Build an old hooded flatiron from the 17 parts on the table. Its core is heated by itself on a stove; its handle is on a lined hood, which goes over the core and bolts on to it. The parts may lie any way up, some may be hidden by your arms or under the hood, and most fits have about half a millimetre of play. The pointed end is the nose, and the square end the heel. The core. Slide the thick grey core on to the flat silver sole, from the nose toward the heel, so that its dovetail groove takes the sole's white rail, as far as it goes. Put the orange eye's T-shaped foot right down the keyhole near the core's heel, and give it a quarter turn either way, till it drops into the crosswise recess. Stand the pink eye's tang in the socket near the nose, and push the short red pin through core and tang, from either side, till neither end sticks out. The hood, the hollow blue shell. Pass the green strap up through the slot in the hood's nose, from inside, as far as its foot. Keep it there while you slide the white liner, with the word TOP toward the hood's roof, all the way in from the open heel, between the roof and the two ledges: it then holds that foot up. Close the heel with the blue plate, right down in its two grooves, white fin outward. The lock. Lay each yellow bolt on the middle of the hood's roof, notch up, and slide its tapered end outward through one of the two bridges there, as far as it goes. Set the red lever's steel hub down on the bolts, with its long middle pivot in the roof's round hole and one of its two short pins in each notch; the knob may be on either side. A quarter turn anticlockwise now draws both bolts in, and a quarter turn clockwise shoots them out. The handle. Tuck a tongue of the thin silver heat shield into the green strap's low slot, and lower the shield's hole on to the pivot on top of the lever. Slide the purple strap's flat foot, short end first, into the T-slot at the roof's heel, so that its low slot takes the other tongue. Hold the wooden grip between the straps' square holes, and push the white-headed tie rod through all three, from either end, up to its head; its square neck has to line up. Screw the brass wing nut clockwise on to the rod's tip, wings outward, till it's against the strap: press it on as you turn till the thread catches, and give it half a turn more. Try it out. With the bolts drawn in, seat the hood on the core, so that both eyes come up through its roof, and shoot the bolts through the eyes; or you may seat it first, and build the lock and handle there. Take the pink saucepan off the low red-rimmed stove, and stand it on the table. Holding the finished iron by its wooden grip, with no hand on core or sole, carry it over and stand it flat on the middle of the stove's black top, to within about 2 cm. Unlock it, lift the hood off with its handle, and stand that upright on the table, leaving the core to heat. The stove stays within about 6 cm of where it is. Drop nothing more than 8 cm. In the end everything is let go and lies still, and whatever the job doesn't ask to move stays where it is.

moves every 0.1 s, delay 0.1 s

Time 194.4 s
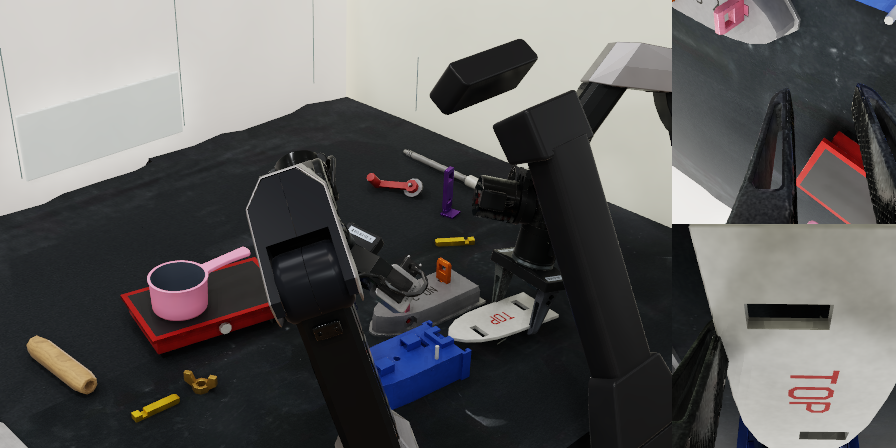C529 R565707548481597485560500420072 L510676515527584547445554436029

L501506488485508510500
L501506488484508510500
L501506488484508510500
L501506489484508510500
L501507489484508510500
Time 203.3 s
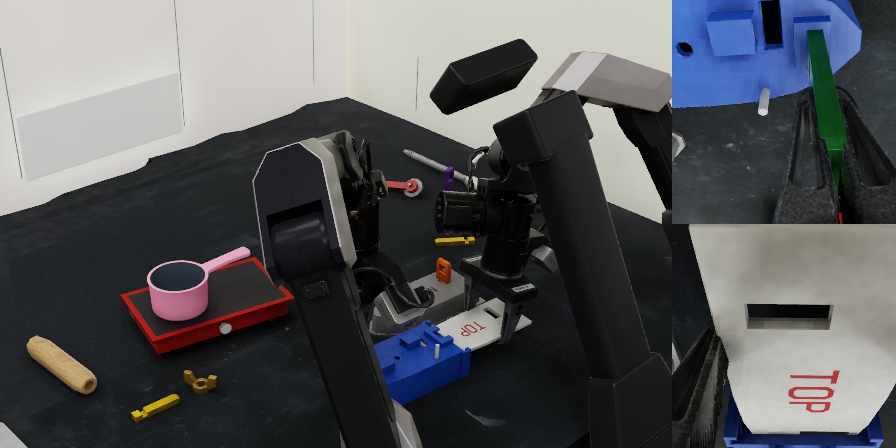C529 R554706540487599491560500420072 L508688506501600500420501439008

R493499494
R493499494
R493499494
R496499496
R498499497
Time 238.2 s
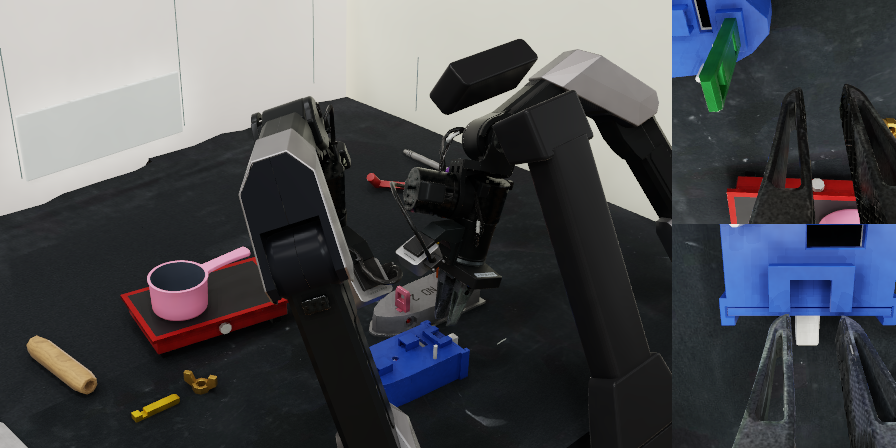C529 R536693528475595482441500581037 L497673494502600501420502440019

R475498477498499503540 L487514495
R486502484499499501537 L492510496
R489507489499499501525 L497503497
R488509490499500501510
R488509491
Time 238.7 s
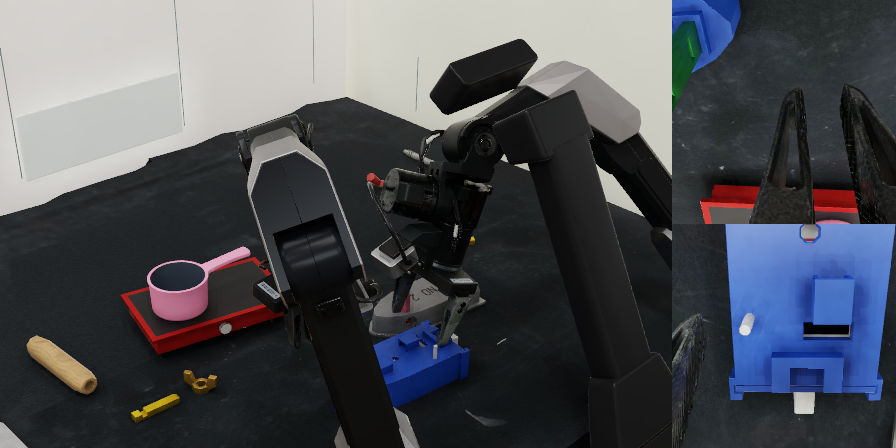C529 R527694521472594480441499580093 L493678493501600500420501440019

R490509492499500501500
R492507493
R494506495
R494506495
R494505495
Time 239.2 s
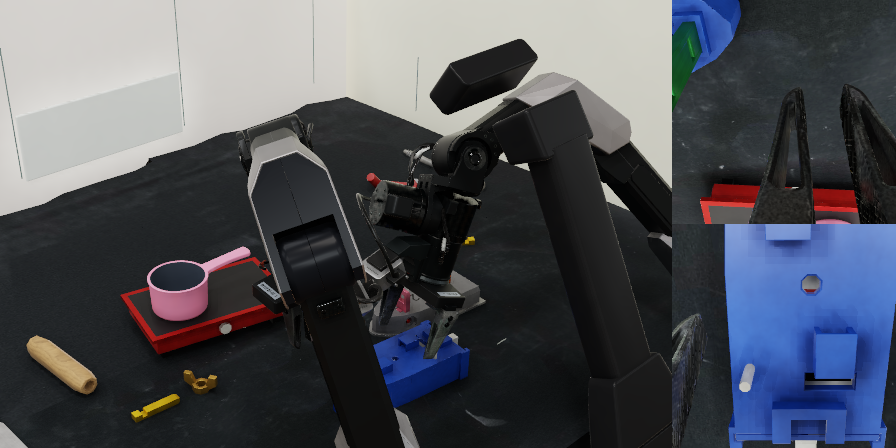C529 R523696518470593479441499581093 L493678493501600500421501439019

R494505495500499501500
R495504496
R497503498
R499502499
hold
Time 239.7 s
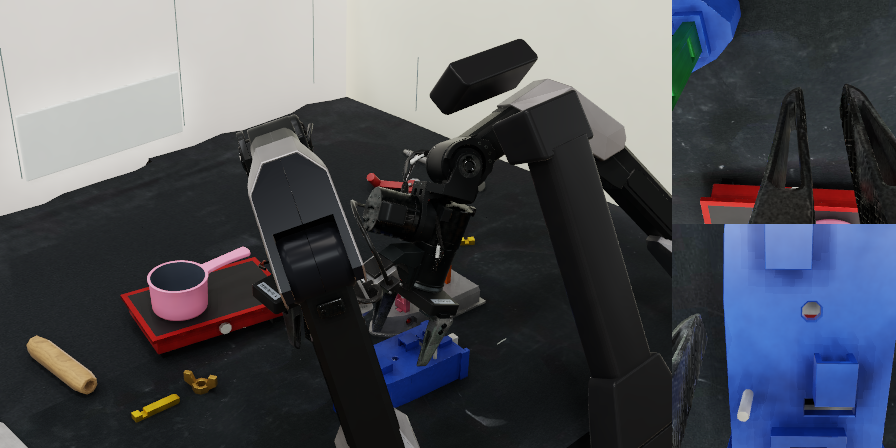C529 R522698517470593479440499580093 L493678493501600500421501439019

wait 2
R501507501
R503512503499500501500
R506514505
R505508504
R500503502
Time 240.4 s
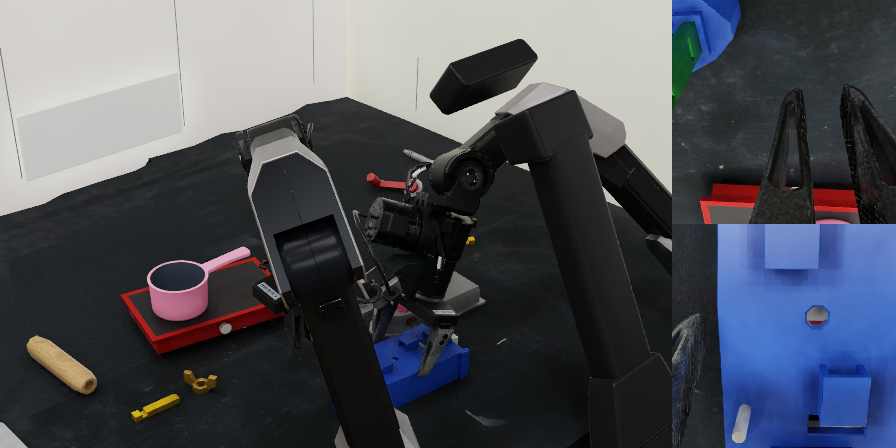C529 R522702517469593478440499580093 L493678493501600500421501439019

R499504500
R499507500
R499509499
R500508499
R500508499
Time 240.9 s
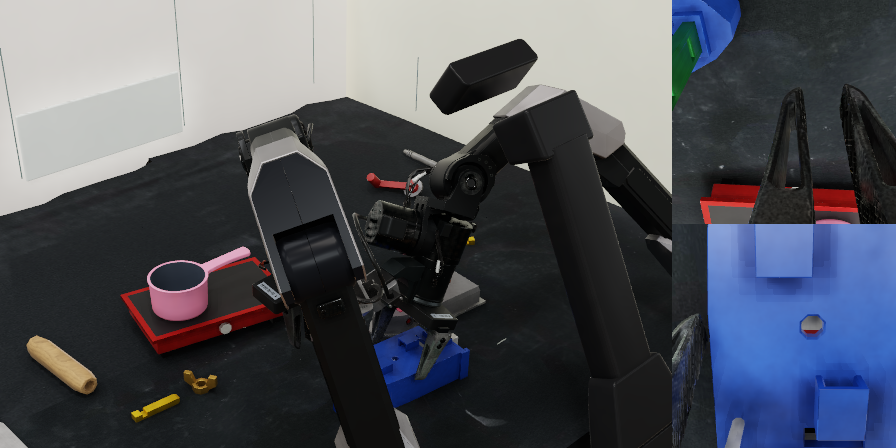C529 R521704517468592478440499580093 L493678493501600500421501439019

R500507499
R500505500500500499470
R501503500500500499470
R501502501501500499483
R500502501501500500484
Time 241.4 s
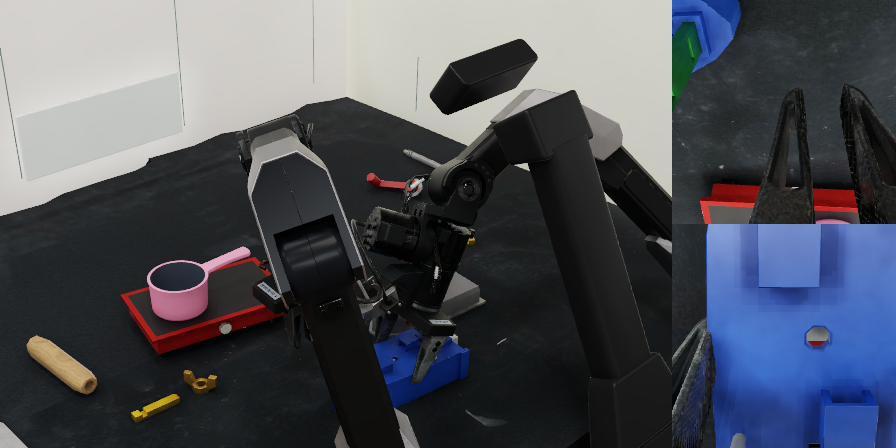C529 R521705517468592477440499580080 L493678493501600500421501439019

R501502500500500499484
R501502500500500499484
hold
R501502501
R501502501
R501502500
hold
R500486502 L497496500501495500540
R501471503 L494492499502491499540
R500471502 L494493499502492500540
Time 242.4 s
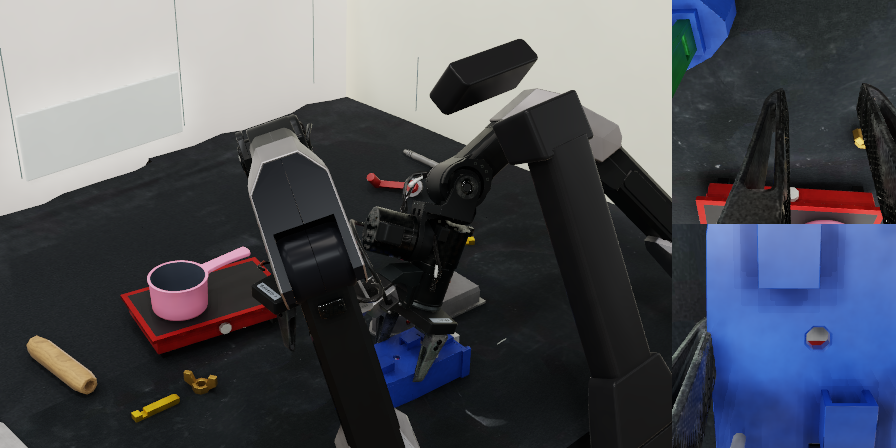C529 R523704518473594479440501580080 L492677493503600501424503435052

R497463505498500505490 L494492500502491500540
R498455510498500505490 L493491500502488499529
R498450514498501505490 L492489500502487498513
R497452520497501507490 L492490500502487498500
R500458526497501506490 L492492502502487498500
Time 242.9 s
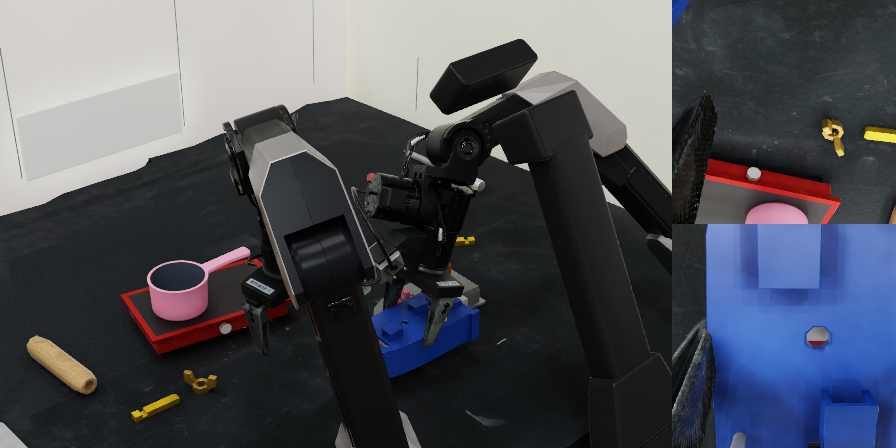C529 R525692523474594479439500579080 L489673493505600505438506422093

R502462531497501505490 L493493502502488499500
R501466535498502505490 L494493503502488498500
R503470536498502505490 L495493503502487498500
R504473536498501505490 L494494503501487498500
R505475538498501505490 L496495504501488497500
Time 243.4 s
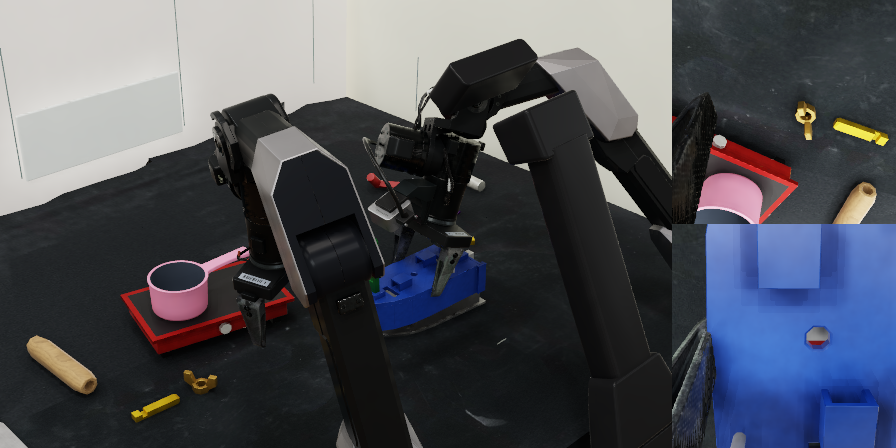C529 R528683538474594478437501578080 L486669494506599510458512410093

R505476538498502505490 L496496505501487497500
R505477537498502505490 L496497506501488497500
R505490535498501505490 L497497506501488497500
R504503533499501505490 L498498507501487497500
R505509530499502504490 L498498507500488497500
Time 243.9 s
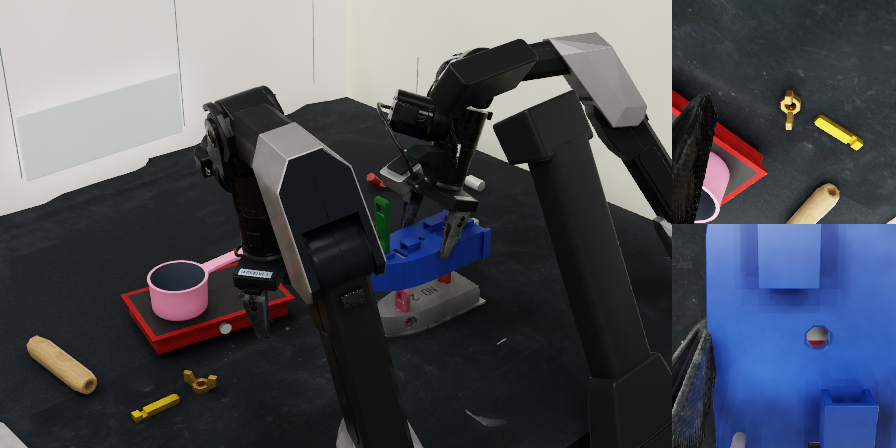C529 R531681554473593476437501578080 L485667496509599514478516404093

R504516519499502503490 L499499508501488497500
R501521511500501504490 L500500509501488496500
R501524506500500504490 L500500510501489497500
R501511503499500503490 L500500512501486496500
R500498501 L501500514501483495500
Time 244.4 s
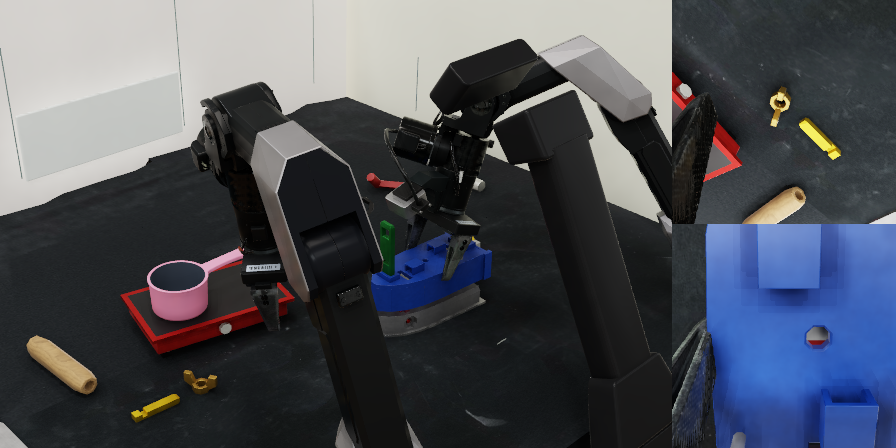C529 R534695561473593476437502578080 L485666499511598518502518402093

R496489500500501505490 L502500515502483494500
R496489500500501504490 L502500515502483494500
R497489500500500504490 L501500514501483493500
R496489500500500504490 L502500515501484493500
R496490500500500504490 L502501515501483493500
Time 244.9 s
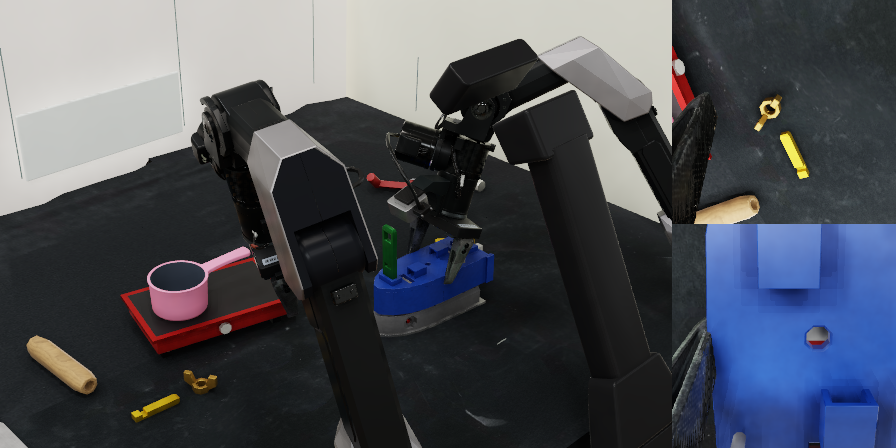C529 R534696562473593477438502578080 L486665505515596524535518408093

R497493500 L502501515501483493500
R499497499 L502500514500484493500
L502500515500484493500
L503501516501484492500
L503501515501484492500
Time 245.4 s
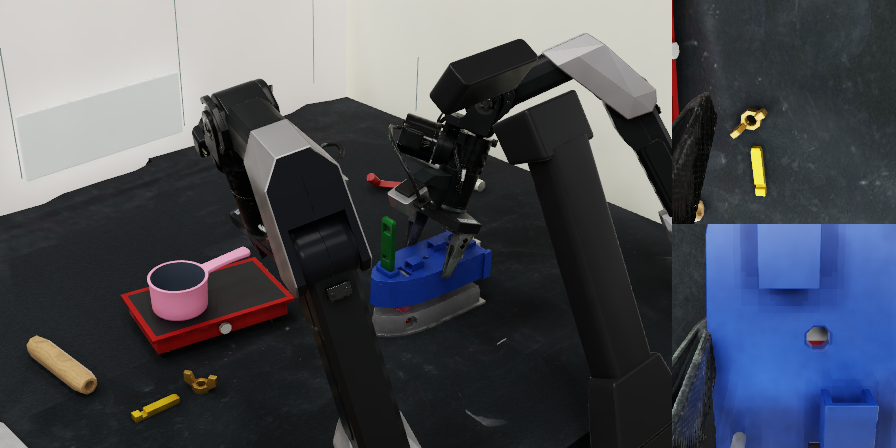C529 R533694562470592477438499579080 L486665512518593531567511427093

L503501514500484492500
L503501514499484491500
L503501515499484491500
L502501516500484491500
L503500515500485491500
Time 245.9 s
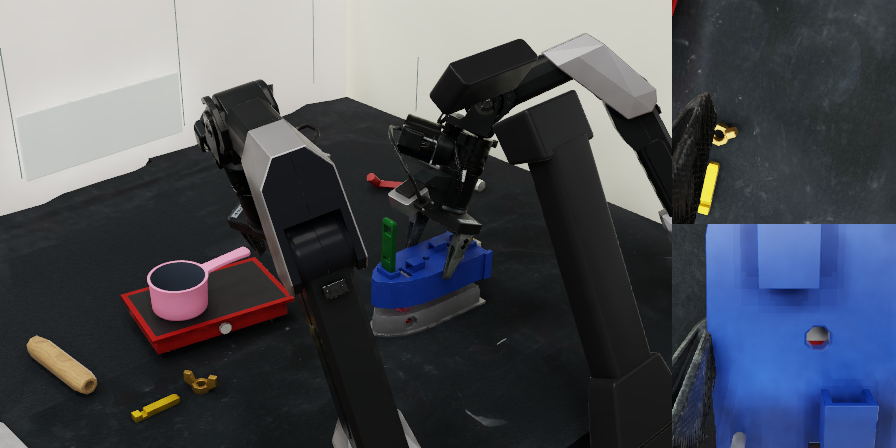C529 R534694562470592477438500579080 L488665517522591536586500449093

L502500514499484491500
L503500515500485490500
L503501516500485490500
L503501515499485490500
L503501514498485490500
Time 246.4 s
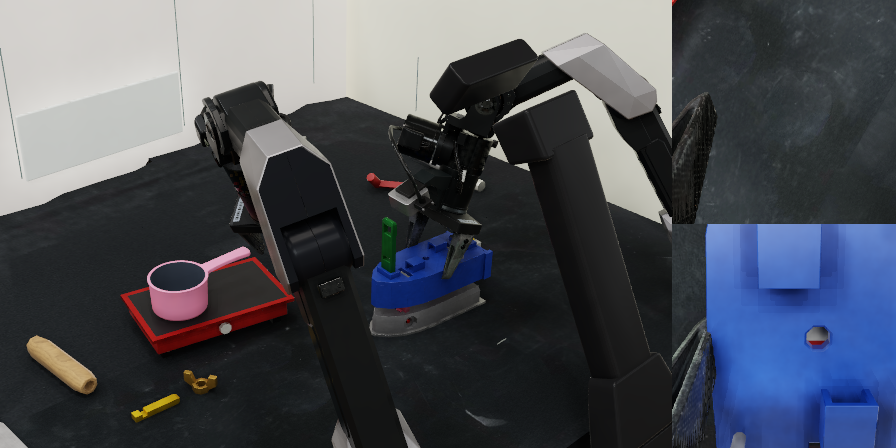C529 R534694562470592477438500579080 L489664524525587543596482479093

L503501515499485489500
L503501515499485489500
L503502515498486489500
L504502515498486489500
L504503516498486489500
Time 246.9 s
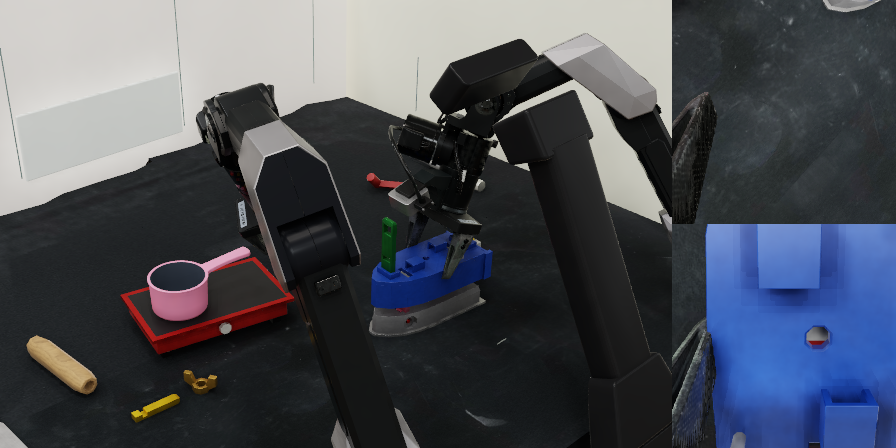C529 R534694562470592477438500579080 L490664530529583548593463508093

L506503516498486488500
L507505518498486488500
L508506519498487488500
L511509519497487487500
L512510520497487487500
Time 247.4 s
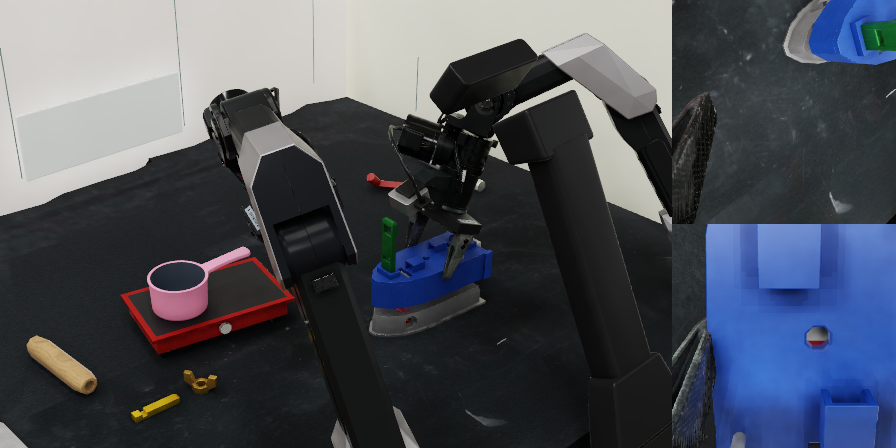C529 R534694562470592477438500579080 L493664537532578554579447531093

L513512522496488488500
L514513523496488488500
L514515524496488488500
L514515521496490490500
L512513517497493492500
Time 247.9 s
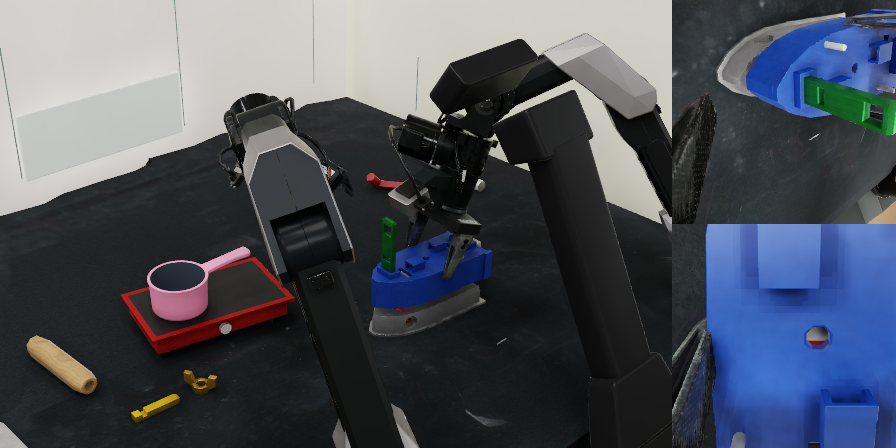C529 R534694562470592477438500579080 L499668547535573558555433550093

L510511514498495494500
L508510511498495495500
L508509509498496496500
L507508508498498497500
L506507507498498497500
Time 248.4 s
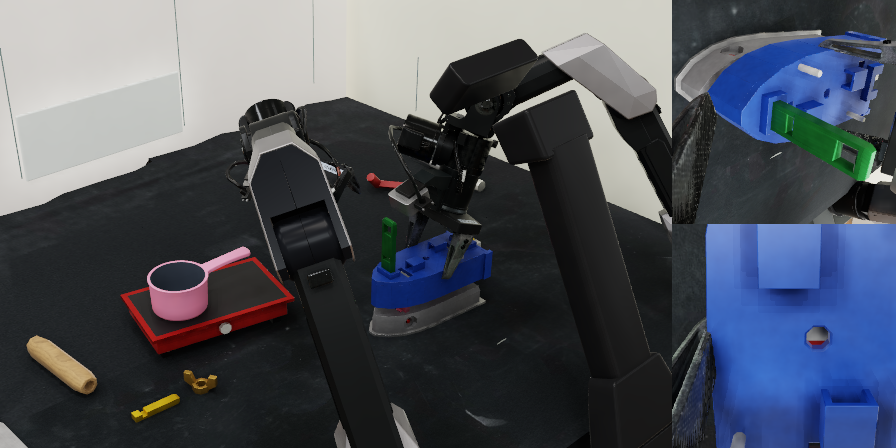C529 R534694562470592477438500579080 L503671553537571560543430557093

L506507508498497497500
L505505508499497497500
L505506507499498497500
L504505505
L503504502
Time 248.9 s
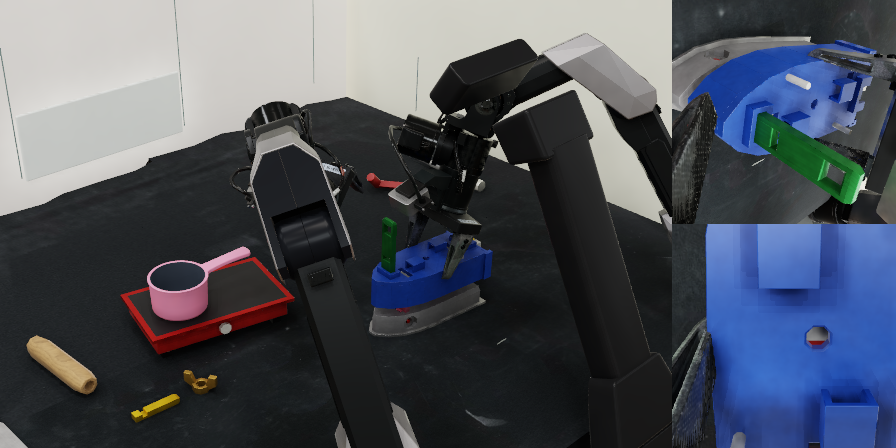C529 R534694562470592477438500579080 L504673555537570561538429559093

L503503501
L502502501
L502502501
L502502501
L502502501
L501502501
hold
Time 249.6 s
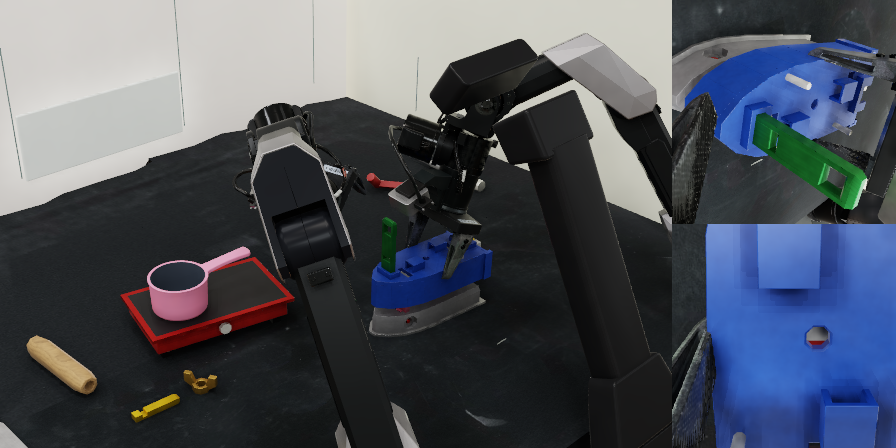C529 R534694562470592477438500579080 L505674556538570560537429560093

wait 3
R499500499
R498501498
R498503497
R499504498501500499490
R500505497
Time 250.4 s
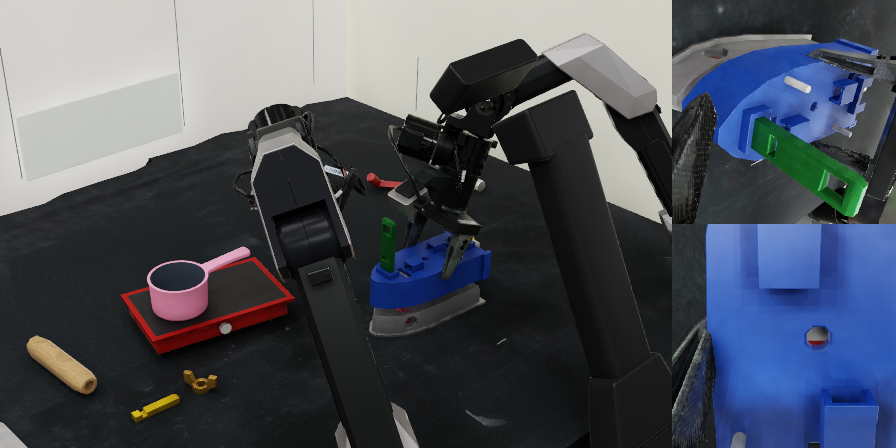C529 R533694561469592477438499578080 L505674556538570560537429560093

R500505497
R500505497
R500505498
R500504499
R500503500
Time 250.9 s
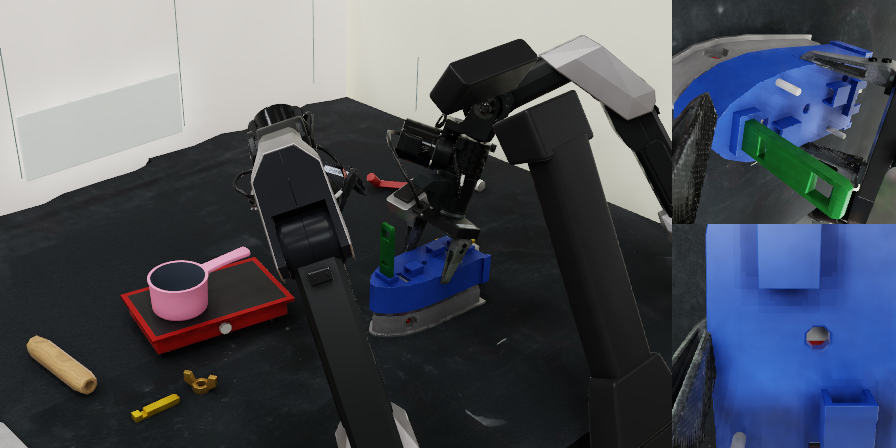C529 R533695560470593477438499578080 L505674556538570560537429560093

R500503500
R500502500
R500502500
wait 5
R500501500
R500502501501500501490
R500504501
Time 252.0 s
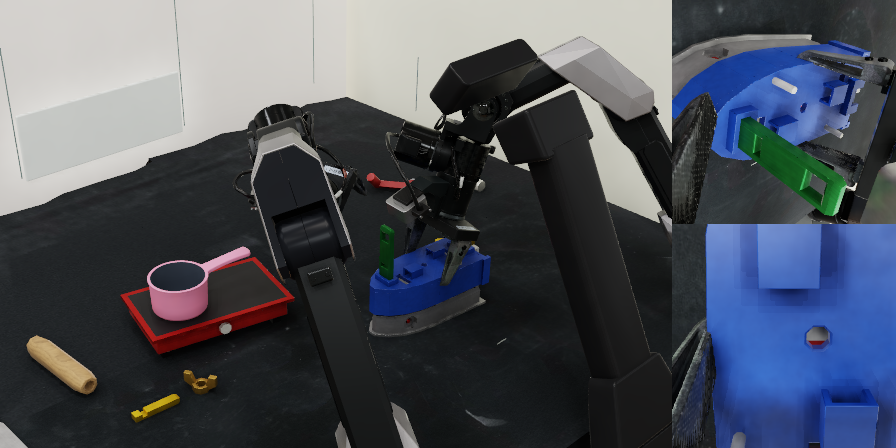C529 R533696560470593478438499578080 L505674556538570560537429560093

R501505501
R501504502
R501503502
R500503502
R500503502
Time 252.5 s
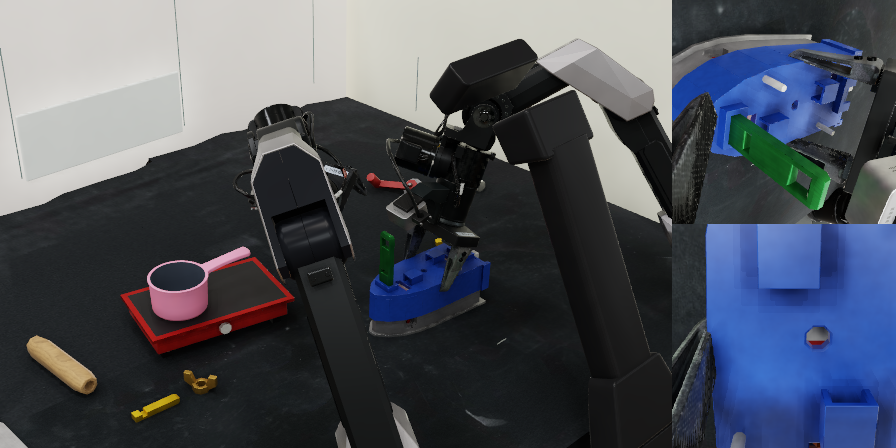C529 R533698559470593478437498578080 L505674556538570560537429560093

R501505502
R501507501
R501506501
R501506501
R501508501
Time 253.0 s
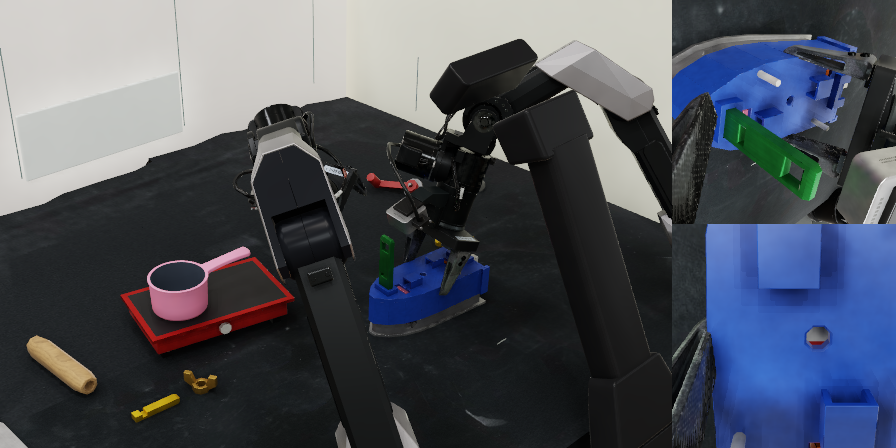C529 R533699560469593478438498578080 L505674556538570560537429560093

R501507500
R500507500
R500508501
R500507501
R500507500
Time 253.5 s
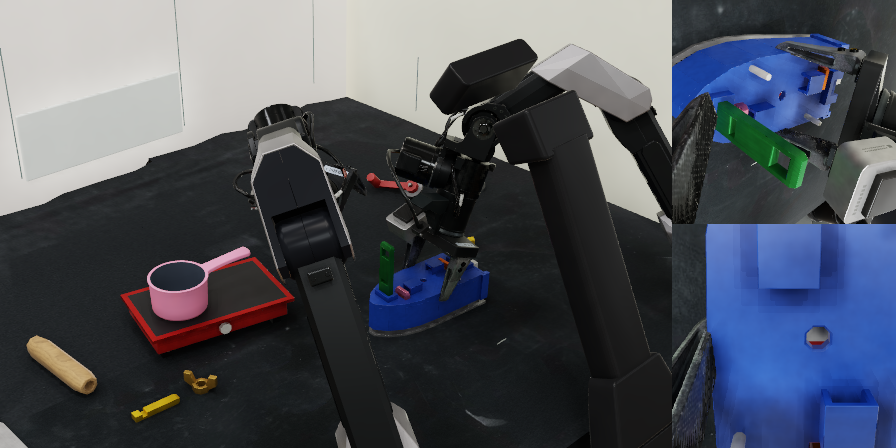C529 R533703560470593478438498578080 L505674556538570560537429560093

R500507501
R501506501
R501504500
R500502501
R499502501
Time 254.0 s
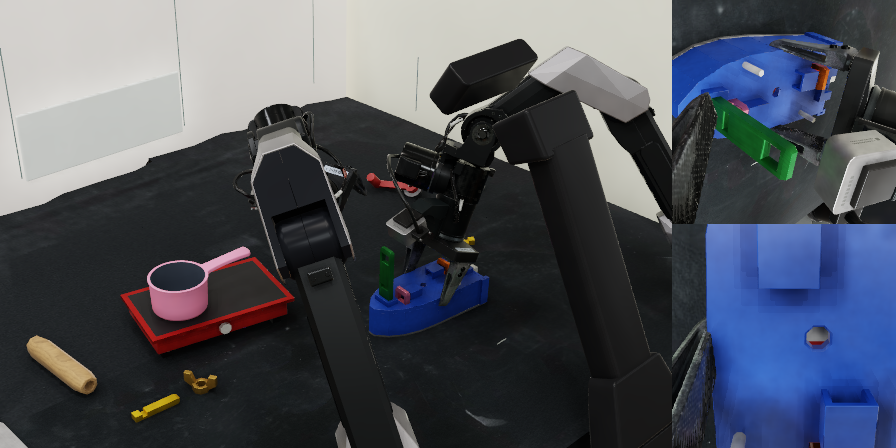C529 R533704560470593478438498578080 L505674556538570560537429560093

R500502501
R500502501
hold
R499501500499500500514
R500501500499500500511
R501501500500500499508
R503502501
R502502501
